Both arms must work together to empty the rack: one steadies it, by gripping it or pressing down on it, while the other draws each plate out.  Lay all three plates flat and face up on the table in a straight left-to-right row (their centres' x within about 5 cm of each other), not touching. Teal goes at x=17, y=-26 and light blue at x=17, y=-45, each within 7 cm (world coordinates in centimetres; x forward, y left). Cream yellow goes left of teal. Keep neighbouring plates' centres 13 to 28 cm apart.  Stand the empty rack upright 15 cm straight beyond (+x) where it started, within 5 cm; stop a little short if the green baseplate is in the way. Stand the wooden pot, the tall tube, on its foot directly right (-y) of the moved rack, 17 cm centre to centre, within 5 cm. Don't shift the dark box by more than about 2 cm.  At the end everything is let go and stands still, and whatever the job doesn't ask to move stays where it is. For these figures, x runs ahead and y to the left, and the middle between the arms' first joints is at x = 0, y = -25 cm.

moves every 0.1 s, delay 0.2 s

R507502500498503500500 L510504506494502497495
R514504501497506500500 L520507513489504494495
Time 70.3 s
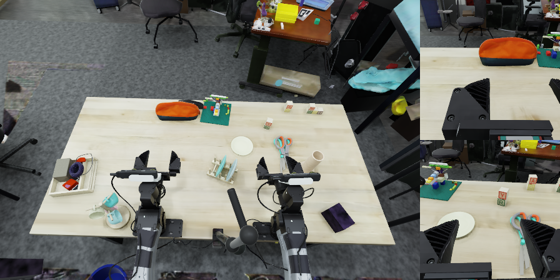C558 R573706363495508600600497505093 L452702367501503600600501499094

R522506501495509501500 L528507519484505491492
R527505500495512501500 L528496521485503488494
R529503499494512502500 L529489523487502487491
R529499498495513502500 L530490524486502485493
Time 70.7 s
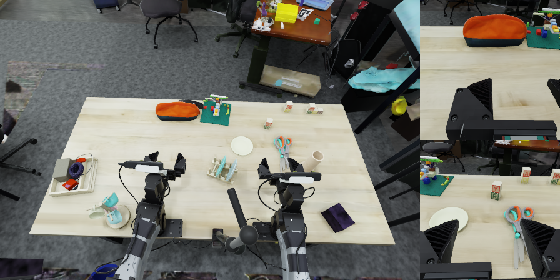C558 R577709364501514599600497499093 L461711370509522597600497491086

R530495497496513502500 L531491524486502485490
R529490496498513501500 L533491524486503484493
R531489495498514501500 L536494523485504484491
R530490495498513501500 L540496522484506484494
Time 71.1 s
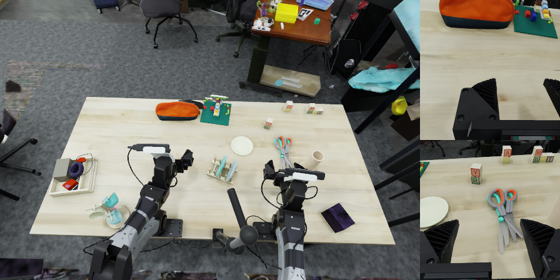C558 R587716363514525596599499486093 L470714376516541590598485490074

R530490494498514501500 L543496522484507483491
R530490493498513501500 L544495521484508482493
R530490492498514501500 L545496520484508482490
R530490492498514501500 L547498519483508482493
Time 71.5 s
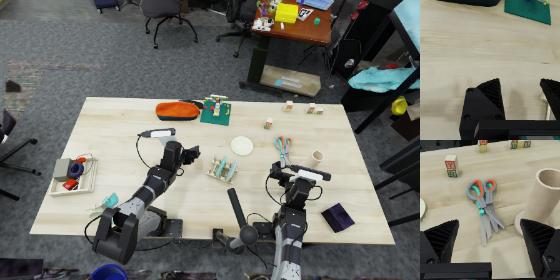C558 R596719360526532591596500472093 L480719382524559577595471492062

R528491492498513501500 L549500519483508483491
R529491490498513501500 L551501519483509483494
R521488493499510500500 L540497514489507486500
R521487493500510500500 L540498513489507486493
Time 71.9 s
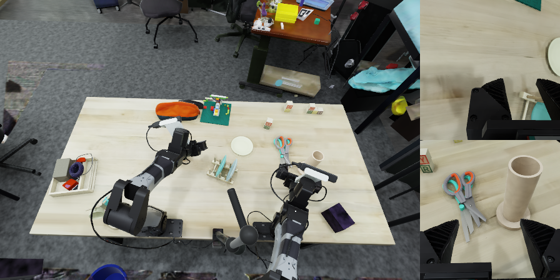C558 R604722357538539584591500459093 L492724387537571561590457495051

R524487492499511500500 L543500513487507486493
R521487493500510500500 L536498513490506488500
R513485497501506499500 L538501511488506487494
R507482500503503498500 L541502512485507486494
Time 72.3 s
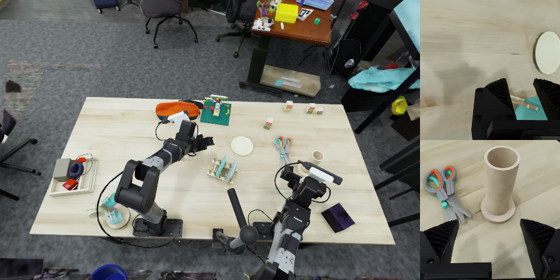C558 R610724353545545577587500450093 L502727390547575547585447498043

R507481501504502497500 L536500511489506488500
R507481502504502497500 L535501508489506488493
R506482502504502497500 L534500507489506489493
R504484502503501498500 L535500510489506489500
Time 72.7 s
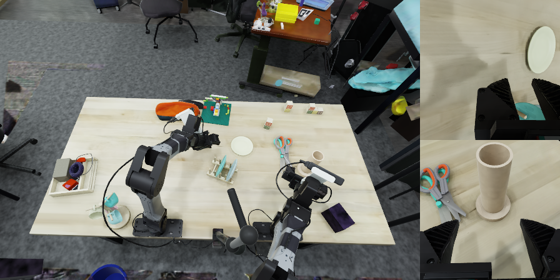C558 R611724352546546576585500448093 L510732392555576533580440504036

R503490501 L528499506493505491500
R502494501 L525497505494504491493
L523496505494504492493
L523497506494504492500
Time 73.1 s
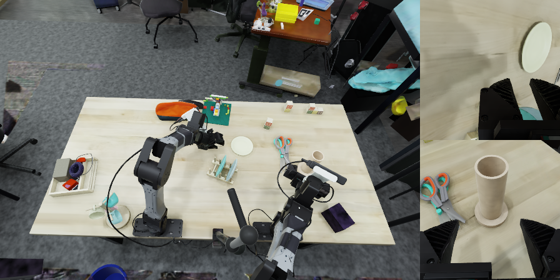C558 R613720353548543576585500447093 L517734393562576522576436508030

L521498505495504493500
L519498504495504494500
L518497504496503494500
L518497505496503494500
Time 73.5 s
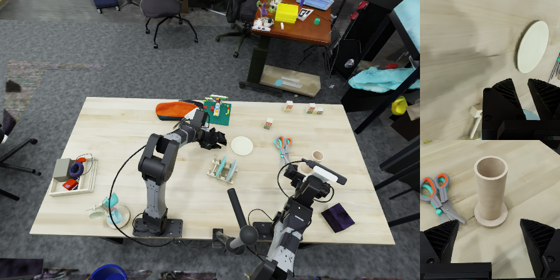C558 R613720353548543576585500447093 L521736394565574516573433511025

L519498505496503494500
L516497505497503495500
L513496503499502495500
L511494503500502496500
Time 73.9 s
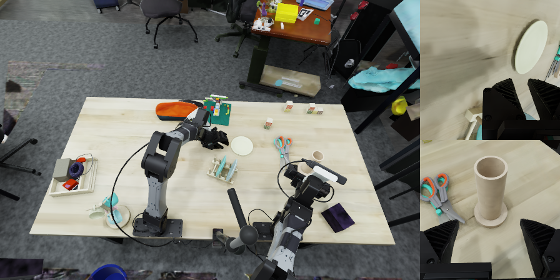C558 R613720353548543576585500447093 L523737395567573512572432513025

L510494503500502496500
L509495504501502497500
L509495504501502497500
L508496504501501497500
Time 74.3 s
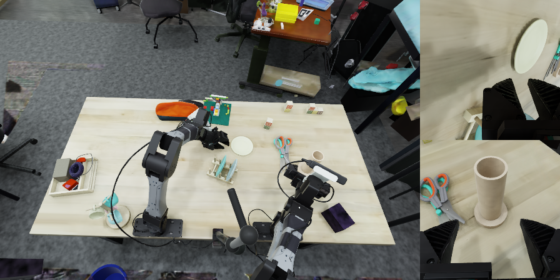C558 R613720353548543576585500447093 L524737394568572511571431513025

L506497503
L503498502
L501499501
hold
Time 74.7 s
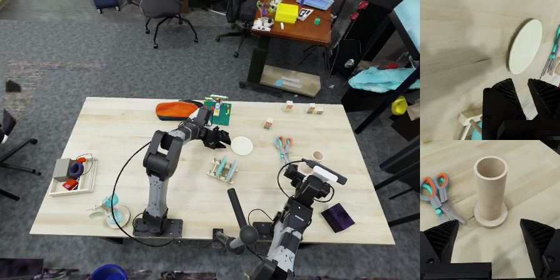C558 R613720353548543576585500447093 L526736395570571510570429512025

hold
hold
hold
R507507510 L505513503
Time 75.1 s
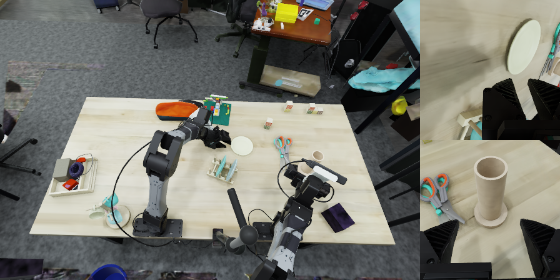C558 R613720353548543576585500447093 L526735395571570510569429512025

R515513520 L510525505
R516525522497500502500 L511531503
R514533519494500504500 L508529501497500502500
R513529518494500504500 L506518502
R513522519496500503500 L506511504
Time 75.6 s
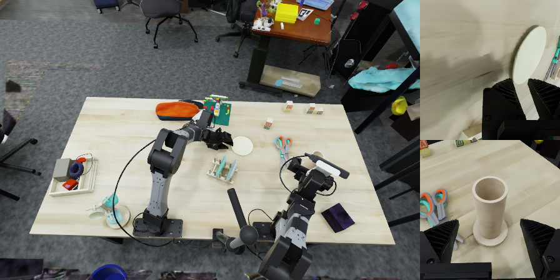C558 R619721362550540577584500446093 L530744396571570509569428512025

R513511520 L509506505
R513506519 L511506505
R507506510 L513505505
R503505503 L513505505500498502500
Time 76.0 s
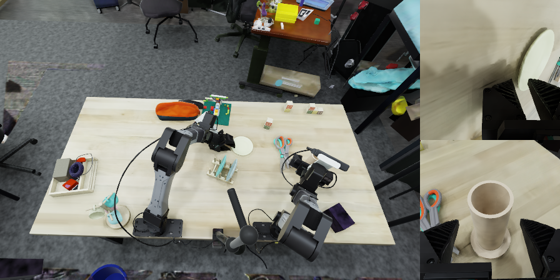C558 R624725369549542576584500446093 L533746397572569509568428511025

R500504499 L508505504500498503500
R500502499 L502505504500498503500
R500503498499500501460 L495508503500498503485
R499503498499500501460 L492510503500498503485
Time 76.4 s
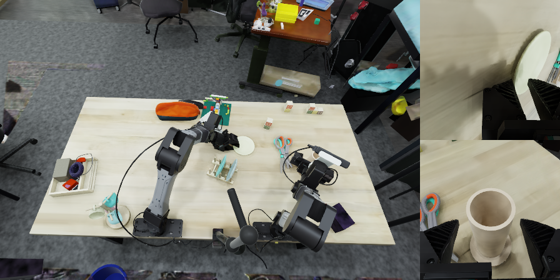C558 R625726371549543576584500446093 L538746397572569509568427511025

R499502498499500501460 L492510502500498503484
R499502498499499501460 L492510502500498503491
R499502499499499501460 L491509501500498503495
R499502498500500500460 L491510501500498503500
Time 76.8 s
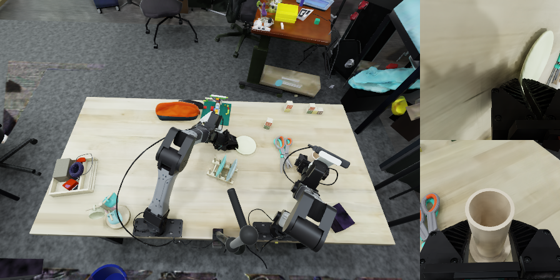C558 R625726371549543576584500446052 L539746398572569509568427511006

R498493497500500500460 L491502500500498503500
R498484496 L491494499499498503496
R498469496 L491481500499498503496
R499455499 L492469500500498503496
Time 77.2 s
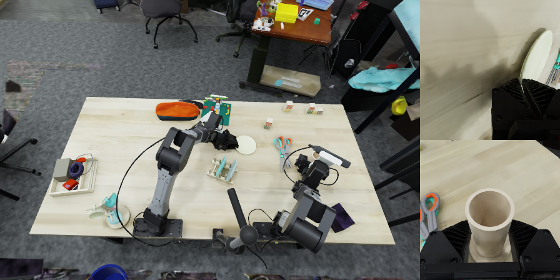C558 R624726369548546575584500446052 L539746398572569509568427511006

R502457504505500496490 L493470502502498502496
R504465507507500495490 L495473507505498501496
R502483505504500497490 L496476509505498500496
R500492502 L495479507505498500496
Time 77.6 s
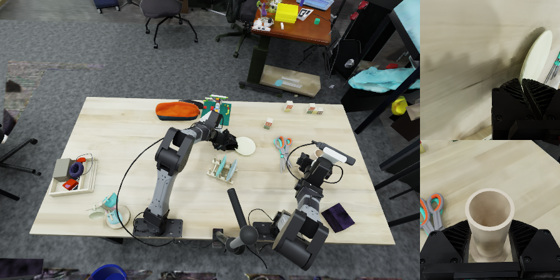C558 R624717369548546575584500446052 L538744396570571506570430514006

R500492502 L495479507505498500496
R500491503 L495480507505498500496
R500492503 L496482505504499500496
R501493502 L497490503
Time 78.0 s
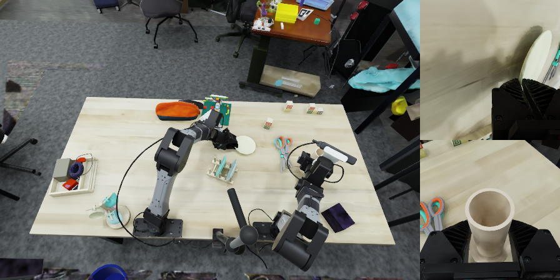C558 R624717369548545575584500446052 L538741397570571508570429513006

R502493502 L497498502
R502494502 L498502502
R501496501 L498501502
R501498500 L499501501
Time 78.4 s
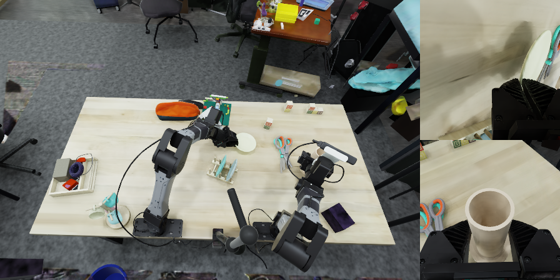C558 R624716369548545575584500446052 L537738397570571509570429512006

hold
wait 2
R489499506500496500490 L486499500
R479497511500493500490 L470497500
R476497513500492500490 L465495499
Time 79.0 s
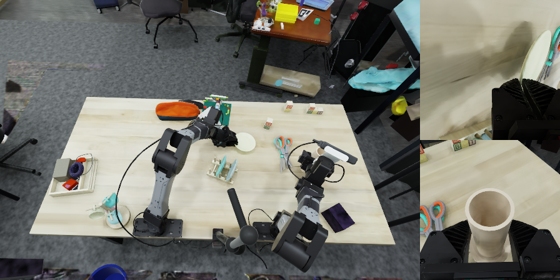C558 R624715369549544576584500446052 L537738398570571510570429512006

R474497514499491501490 L462493495
R472499514499491501490 L463496488499504498496
R469499515499490501490 L462499484498504498496
R478500510499493501490 L473502486498504498496
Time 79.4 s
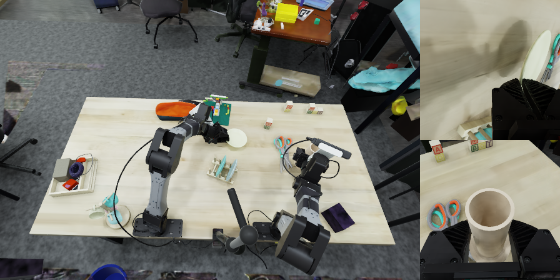C558 R615713375540543581590500456052 L523735402569571513570430513006

R479501510499493501490 L474500485499505498496
R475502512498491501490 L471499484499505498496
R469503515498489501490 L464498484499504497496
R477504512498492501490 L473499487499504497496
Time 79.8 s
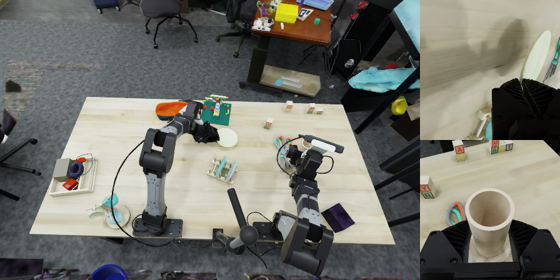C558 R608711378533542584593499464052 L513734401568572512571431513006

R476508511497492502490 L475499484499504497496
R474508513497491502490 L473500480499505497496
R469507517498490501490 L468497479500505497496
R477506513498493501490 L476498483500504497496
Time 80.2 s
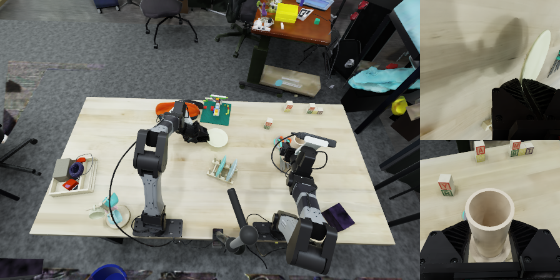C558 R600711383524542587596499473052 L501733400568572511571431513006

R477508512498493501490 L477500480501504497496
R475508513498493501490 L476501474500504496496
R469510516497491501490 L471501470499504496496
R478510511497493501490 L479501478500503496496
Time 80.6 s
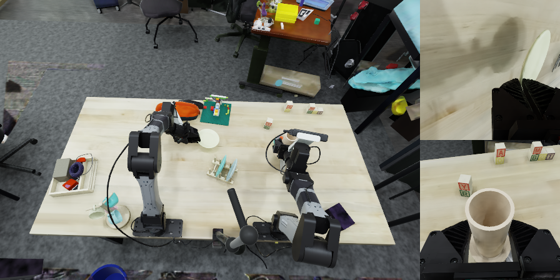C558 R590711388515542590599499484052 L488732396568572510571431512006

R479510511498493501490 L482502475500504496496
R475511513498492501490 L483503467499504496496
R467513516497489501490 L478503461499504496496
R475513511497492501490 L484503471500503496496
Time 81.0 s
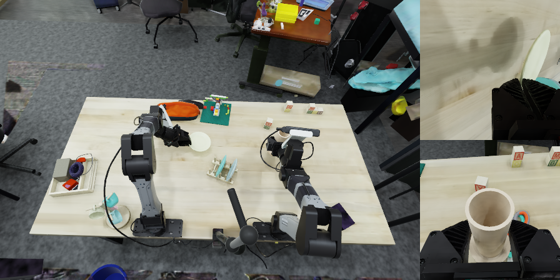C558 R584711392508541591600499491052 L479731392568572510571431512006

R477512510497492501490 L489504469501503496496
R476512510497491501490 L492506461500504496496
R471513512497490501490 L489506453499503496496
R477513508497491500490 L493505466500502496496
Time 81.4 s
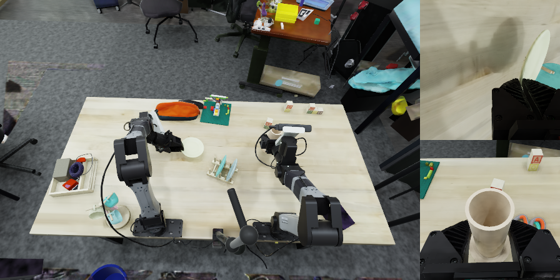C558 R577713397502542591600499498052 L471731384569572510571431511005

R480515506497492500490 L496506465501503497496
R482517506498493500490 L497508459500503497496
R480520506497492500490 L495509451499502497496
R484519503496493500490 L498508462499502497496
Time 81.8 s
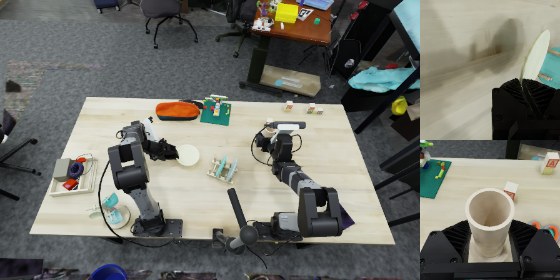C558 R570714400495541591600500505052 L465732372569571510571430510005

R486521502496495500490 L498510462499503497496
R486520503498496500490 L497511458498503497496
R486525502497497500490 L495512450498502497496
R491526498495498500490 L499510463499503498496
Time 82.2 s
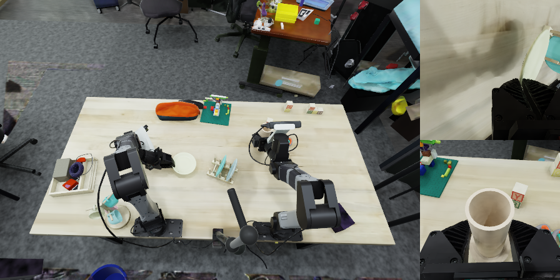C558 R567717402492541591600500509052 L462733363570571510570429509005

R493530496494499500490 L499511464500504498496
R495532496495499500490 L500512462499503498496
R495534495494499500490 L500512462498502498496
R497533491493500499490 L502514467498503498496
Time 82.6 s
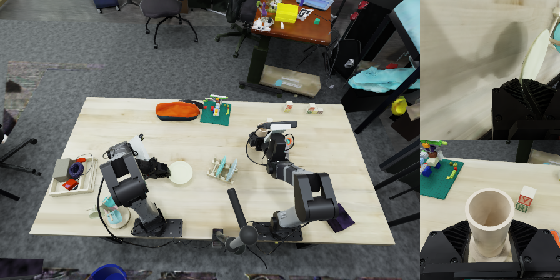C558 R564719405490539592599500511052 L458735352570571510570429509005

R498529489493500499490 L503516473499503497496
R499526489493500500490 L505517474498503497496
R500527488492500500490 L507514479498502497496
R499527488492500500490 L508514482497502496496
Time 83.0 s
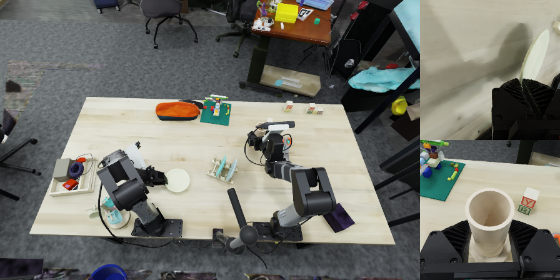C558 R563720406490538592599499512052 L456738345569571511571430508005

R500527488492500500490 L508514485497501496496
R500524489493500500490 L509514485497501496496
R500517493495500500490 L510515484496501495496
R499507497 L510514484495500495496
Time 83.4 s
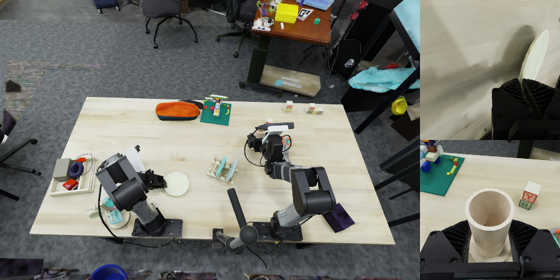C558 R563725404490542590599500511052 L455740342569572510572431506005

R499502499 L510514484495500495496
R499502499 L511512486495500495496
R499502499 L511509487495500494496
R499502499 L512507489496500494496
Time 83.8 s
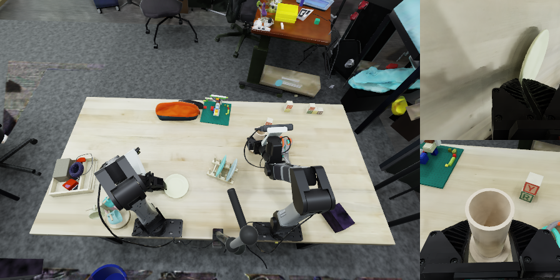C558 R563726403490544589599500511052 L454742341568572510572431506005

R499502499500499500534 L511507489496500495496
R499502499500499500534 L511506490496500495496
R499502499500499500527 L512506489496500495496
L510505492497500496496
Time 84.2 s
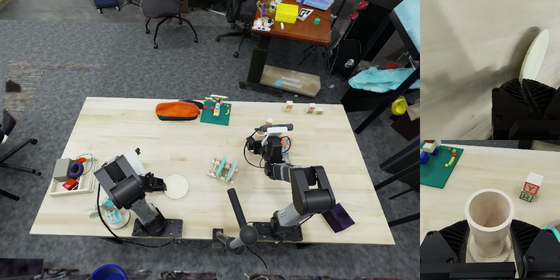C558 R563727403490544589599500511071 L454743340569572510572431506005

L506503494498500497496
L503502498
hold
L500500499499500500514
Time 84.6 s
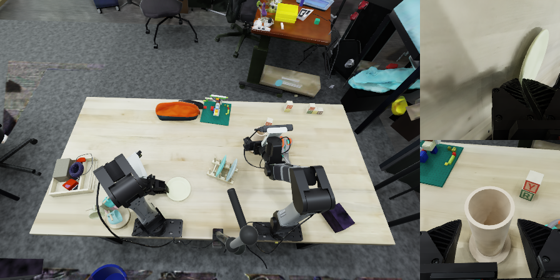C558 R563727403490544589599500511085 L457744338572569508569428508005

L500499499500500500512
L500500500500500500509
L499500501
L499499501
